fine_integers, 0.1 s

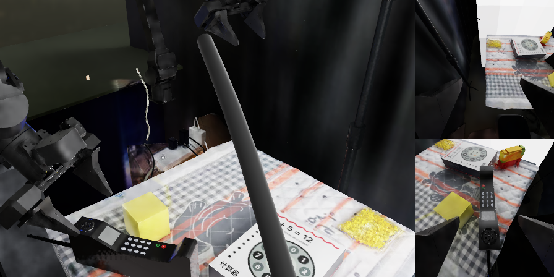R 440 -215 112, 61 35 -71, 50 -87 0, 86. L 352 243 271, 75 -2 -66, -1 -100 1, 86. Camera 874 -377 491, -62 59 -51, 69 72 0
43978,-21469,11156,-26423,-7064,-10868,8600,35207,24329,27107,28455,-114,12866,8600

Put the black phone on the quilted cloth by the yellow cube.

43588,-21640,13270,-26430,-7069,-10863,8568,35206,24329,27108,28447,-118,12875,8600
